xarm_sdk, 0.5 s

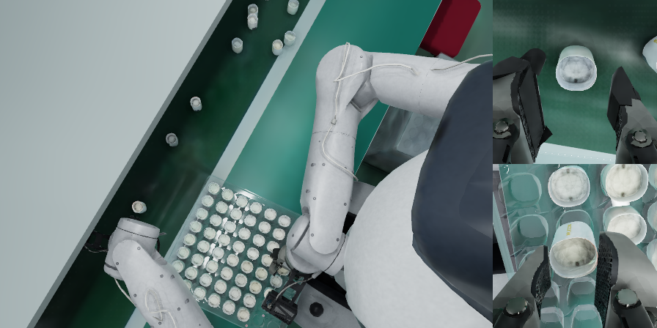R 147 136 87, 1 33 -94, 100 -3 0, 28. L 520 247 69, 34 8 -94, 22 -98 0, 36. Camera 266 103 1011, 9 -16 -98, -88 -48 0
right.set_servo_cartesian([147.1, 135.7, 86.6, -180.0, -19.3, 88.2])
right.set_gripper_position(196)
left.set_servo_cartesian([519.6, 247.3, 69.3, -179.9, -20.6, 12.7])
left.set_gripper_position(252)

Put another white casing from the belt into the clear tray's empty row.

right.set_servo_cartesian([147.2, 135.7, 78.7, -180.1, -20.0, 88.3])
right.set_gripper_position(0)
left.set_servo_cartesian([518.1, 248.8, 55.0, -180.6, -20.3, 13.0])
left.set_gripper_position(296)
